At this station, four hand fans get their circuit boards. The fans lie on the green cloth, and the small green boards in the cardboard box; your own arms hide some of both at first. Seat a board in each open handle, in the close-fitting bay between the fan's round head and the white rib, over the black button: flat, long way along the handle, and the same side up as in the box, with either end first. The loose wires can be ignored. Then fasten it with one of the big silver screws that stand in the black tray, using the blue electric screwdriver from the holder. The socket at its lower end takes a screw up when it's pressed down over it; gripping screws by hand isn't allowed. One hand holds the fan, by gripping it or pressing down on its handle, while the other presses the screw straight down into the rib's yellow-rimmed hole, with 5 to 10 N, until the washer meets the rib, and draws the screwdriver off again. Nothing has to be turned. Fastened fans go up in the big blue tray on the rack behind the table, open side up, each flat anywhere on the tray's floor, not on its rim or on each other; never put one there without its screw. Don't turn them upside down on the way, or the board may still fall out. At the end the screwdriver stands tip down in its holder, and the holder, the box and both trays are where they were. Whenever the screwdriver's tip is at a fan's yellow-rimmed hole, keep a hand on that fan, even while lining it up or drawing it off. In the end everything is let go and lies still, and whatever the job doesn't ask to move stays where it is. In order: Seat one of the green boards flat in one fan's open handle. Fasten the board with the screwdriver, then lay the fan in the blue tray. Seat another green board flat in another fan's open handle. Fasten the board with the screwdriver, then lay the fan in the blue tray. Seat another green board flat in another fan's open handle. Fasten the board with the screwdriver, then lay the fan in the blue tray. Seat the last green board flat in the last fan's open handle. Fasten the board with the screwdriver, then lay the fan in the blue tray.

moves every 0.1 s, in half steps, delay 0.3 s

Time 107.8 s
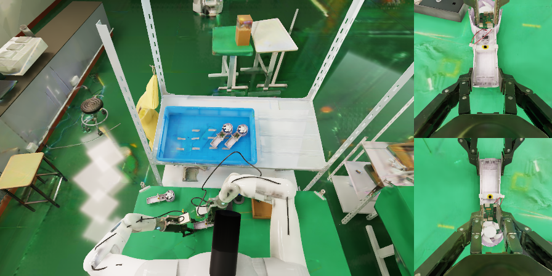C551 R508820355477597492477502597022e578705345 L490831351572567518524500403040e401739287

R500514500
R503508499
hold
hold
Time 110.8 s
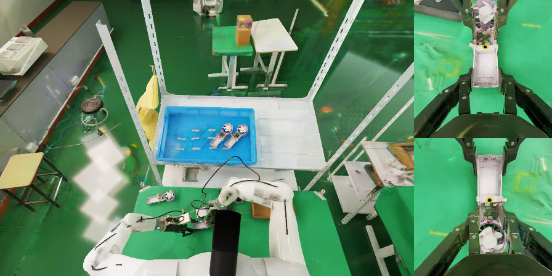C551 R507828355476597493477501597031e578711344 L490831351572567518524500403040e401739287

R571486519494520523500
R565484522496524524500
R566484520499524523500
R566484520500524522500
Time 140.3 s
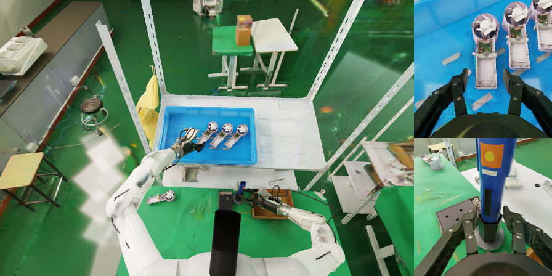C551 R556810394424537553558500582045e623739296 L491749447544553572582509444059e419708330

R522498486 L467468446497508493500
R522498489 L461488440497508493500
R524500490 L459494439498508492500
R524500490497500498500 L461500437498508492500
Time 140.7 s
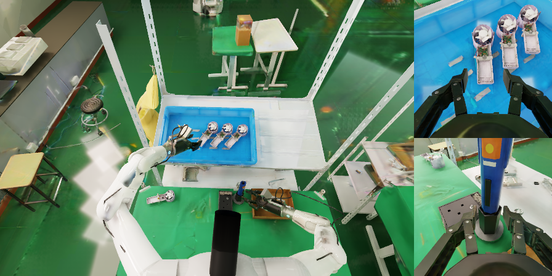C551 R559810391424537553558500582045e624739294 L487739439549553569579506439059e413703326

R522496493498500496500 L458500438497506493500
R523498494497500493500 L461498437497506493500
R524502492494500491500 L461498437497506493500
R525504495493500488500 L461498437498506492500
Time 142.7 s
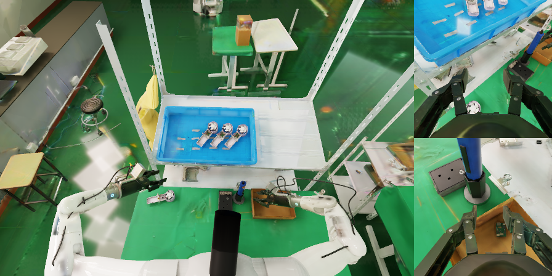C551 R578812389440569540556501583045e632718299 L444751388564550559570493429059e387707278

R510504507493498488500 L468568500496496507500
R508504506493498488500 L464564503494496506500e505520511
R506504506493496488500 L463564504494496506500e505522513
R506506506493496488500 L469564503496496507500
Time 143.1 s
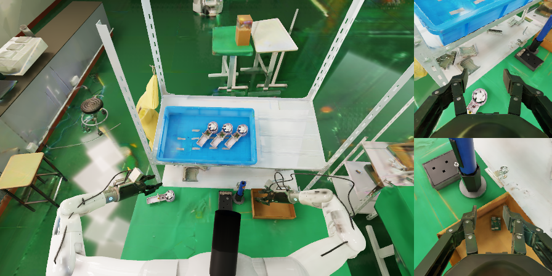C551 R580813391446576536556501583045e631715303 L437764388560555558572494431059e388709279

R506506506493498488500 L467566502496496507500
R507508504493498488500 L464566503496496507500
R507508504492498490500 L467566502494496506500
R506510506492498490500 L470568501494496506500
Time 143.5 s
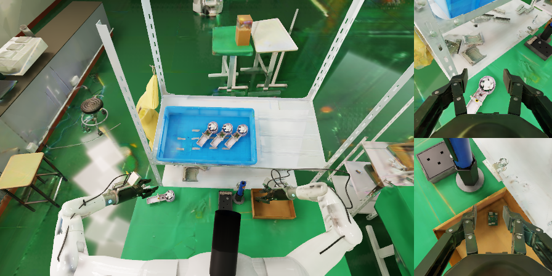C551 R582814392452582531555501584045e629712309 L429777389555559559575496434059e388712280

R506512506493498488500 L472568503496496507500
R502514504493498488500 L474570502496496507500
R505516503493500488500 L477572501497496505500
R503518502493500488500 L484574499498496503500
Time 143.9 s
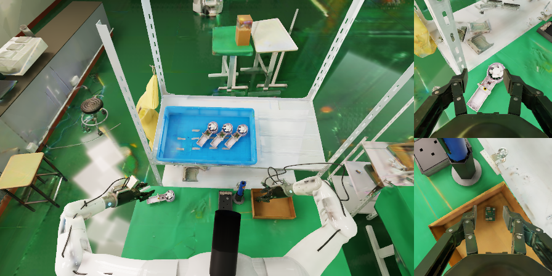C551 R584816392458587526554501584045e626711314 L421790390551564558577497436059e390716283

R502520501493498488500 L490574500499494502500
R499512502496498495500 L498542503
R499512502496500495500 L501538503
R502514501496502495500 L499538504
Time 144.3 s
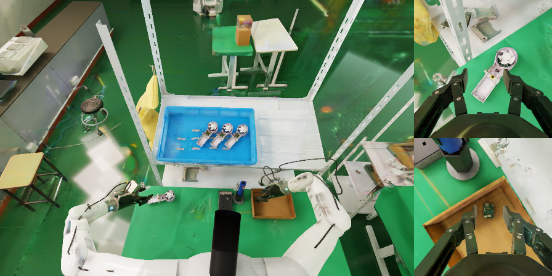C551 R585820393465591522554501584045e622710319 L416804390546567558579499438059e391720285

R497514501496498495500 L504546498498498499500
R502506501 L506524502
R499506502498500496500 L505520503
R499506502 L502520504
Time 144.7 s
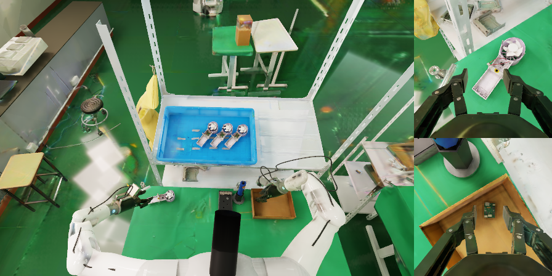C551 R585823393469593519554501584045e619710323 L415813390545567559580500440059e393725286

R497506501499500497500 L506522502500498500500
R501504503 L506516502e505514496
R499504502499498497500 L504514501
R499504502 L502516501
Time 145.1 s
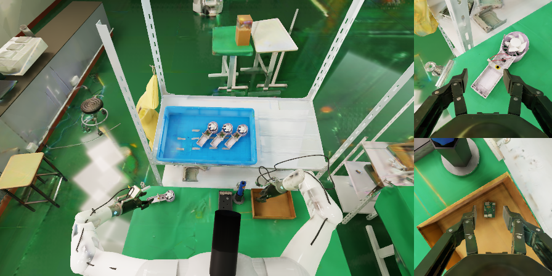C551 R585824393471594518554501584045e617710324 L415818390544567559580500440059e395728287

R499504502498500496500 L506518499
R502504501 L504516501503500499500
L505506503
L503504502
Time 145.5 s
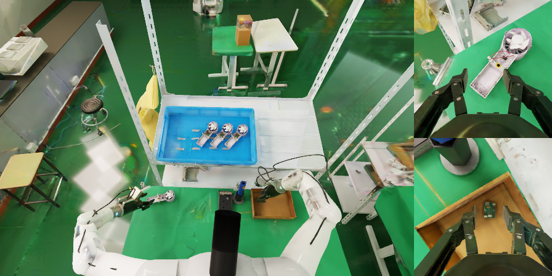C551 R585825393472595517554501584045e617710325 L415821390544567560581500441059e395730287

L502498504
L505498503
L505496503
L502496504
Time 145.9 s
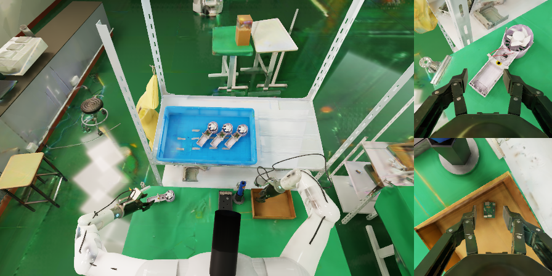C551 R585826393473595516554501584045e616710326 L415823389543567560581500441059e396731287

L502500501
hold
hold
hold
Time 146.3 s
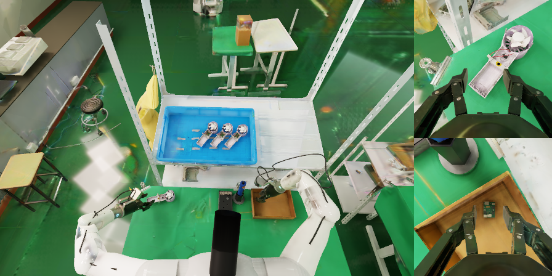C551 R585826393473595516554501584045e616710326 L415822390544567560581500441059e396731287

hold
R500514500500502500487 L500516500500500500528
R500526500500502500487 L501532498500500500528
R499536497500502500491 L503540499498500499520
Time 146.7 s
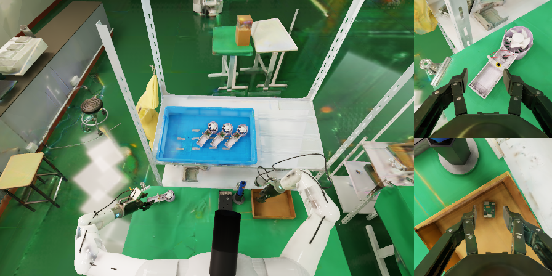C551 R585826393473595516554501584045e616711326 L416822390544567561581500441059e396731288

R499534497500504500500 L504538501498500499505
R498520499 L511526491
R498508499 L516514477
L513506463
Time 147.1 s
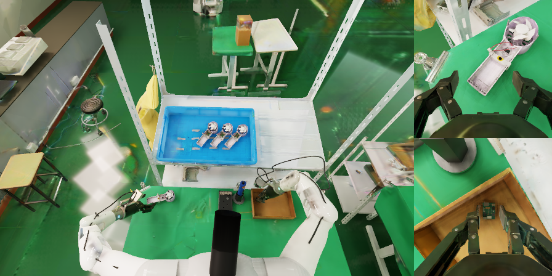C551 R585830393474595517555500583033e615713326 L415828390543567561581501441087e399734290

L510502461
L509502462
L502500479
L500500483
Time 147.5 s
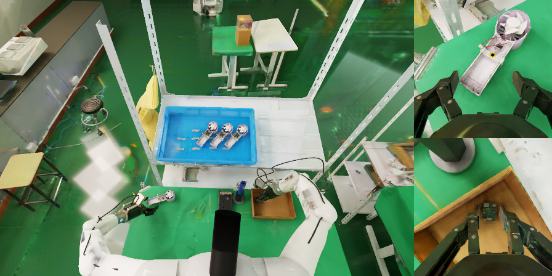C551 R585832393474595517556500583033e615714326 L419831386544566560581500441087e398736286

L504498483
L503502481
L501500484
L502500487
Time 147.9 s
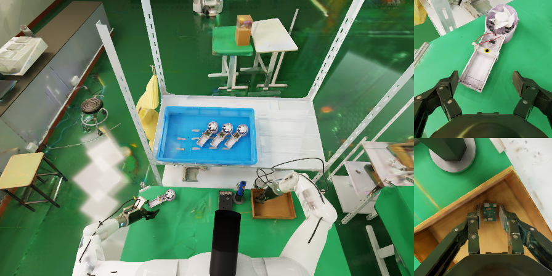C551 R585832393474595517556500583033e615714326 L421831381544567560581500441087e396734278

L502500487
L503500485
L500500490
L496500495
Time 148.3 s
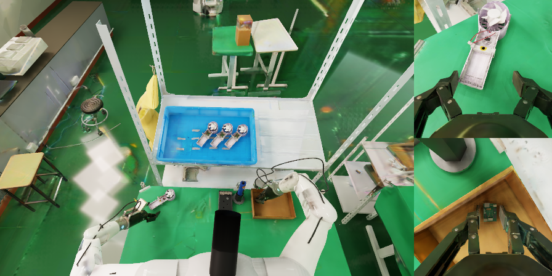C551 R585832393474595517556501583033e615714326 L423831378544567560581500441087e395733274

L496498499
L496498499
hold
hold
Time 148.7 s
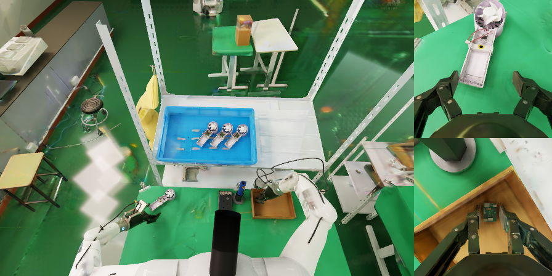C551 R585832393474595517556501583033e615714326 L423831376544567560581500441087e394733273

hold
hold
hold
hold
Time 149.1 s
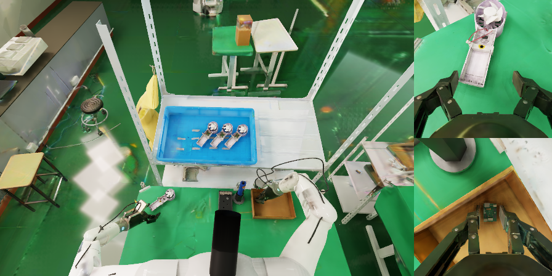C551 R585832393474595517556501583033e615714326 L423831376544567560581500441087e394733272

R500500500500500500480 L503500499500500500460
R500500500500500500480 L508500498500500500460
R500500500500500500486 L506500499500500500460
R500500500500500500492 L503500499500500500460
R500500500500500500492 L500500500502500501460
R500500500500500500492 L500500500502500501460
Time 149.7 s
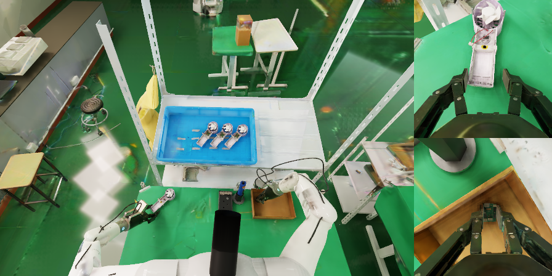C551 R585832393474595517556501583022e615714326 L424831376544567560581500441052e394732272

L500500500500500500460
L499500502500500500461
hold
hold
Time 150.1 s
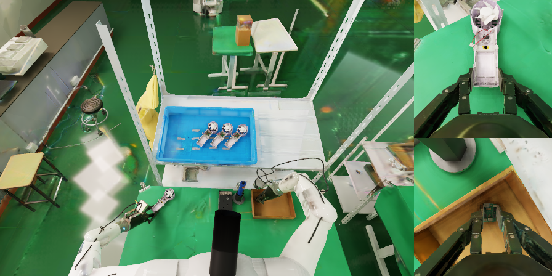C551 R585832393474595517556501583022e615714326 L424831376544567560581500441041e394732271

hold
R504472498 L508476496500504500490
R507444497497498501490 L513452495
R508426498 L529458489500510500490
R503426495 L544478481500516500490
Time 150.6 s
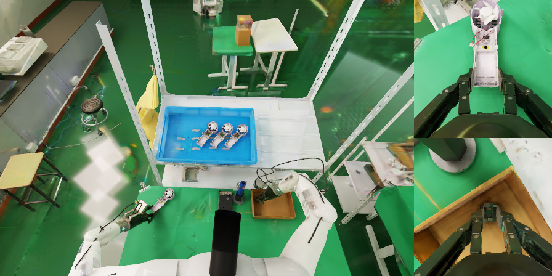C551 R585832392474595517556501583022e615713326 L424830376544567560581500441041e394732272

R491436482497494501490 L557494476500518500490
R481444475497488501490 L559496477500518500490
R460464466497484501490 L557500476500520500490
R452478460497484501490 L559500477500520500490
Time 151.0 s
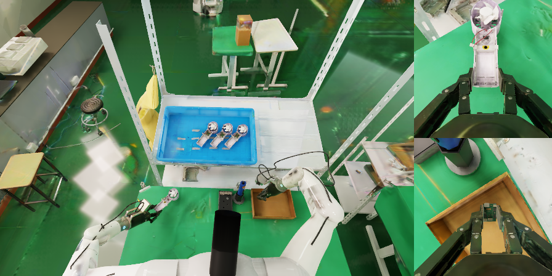C551 R585820392473595516555502583022e617707325 L430824374548567557577500436041e392727271

R448492455497482501490 L563500478500518500490
R449496458497482501490 L563500478500518500490
R448500460497482501490 L561500478500520500490
R446500459497480501490 L562498479500520500490
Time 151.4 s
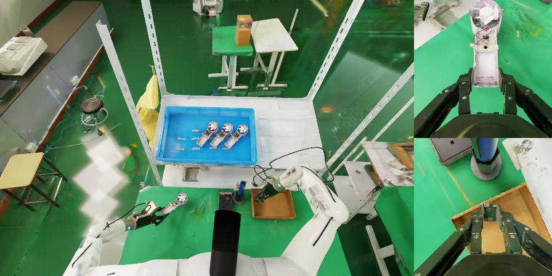C551 R576812384471595510546504589022e619703324 L443824368556567549566500425041e392727272

R443498459497480501490 L563498478500520500490
R443500459497480501490 L563498478501520498490
R441500462497480501490 L563500478501518498490
R441500462497482501490 L563500478500518500490
